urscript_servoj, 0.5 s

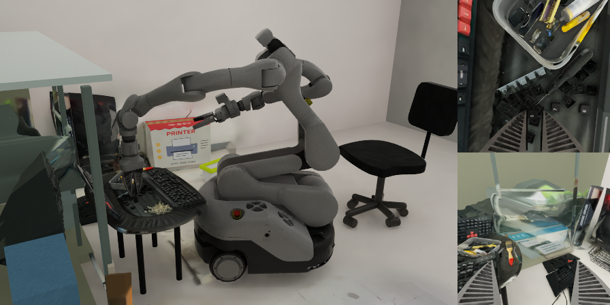R joints -128 4 9 -163 4 -16 7, 336 -263 213, 93 0 -36, 1 -100 2, 119. L joints -38 13 120 -47 -58 54 -47, 592 164 29, -1 -1 -100, -85 -53 1, 20. Base. Camera 249 1891 837, -4 -94 -34, -100 4 0
servoj([-2.2394, 0.0622, 0.1561, -2.8487, 0.0778, -0.2754, 0.1160]) # right
rq_move(3) # right
servoj([-0.6656, 0.2241, 2.1028, -0.8278, -1.0197, 0.9506, -0.8235]) # left
rq_move(211) # left
set_base([0.000, 0.000, 0.0000])

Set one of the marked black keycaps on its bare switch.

servoj([-0.6520, 0.2190, 2.1018, -0.8210, -1.0155, 0.9420, -0.8045]) # left
rq_move(221) # left
set_base([0.000, 0.000, 0.0004])
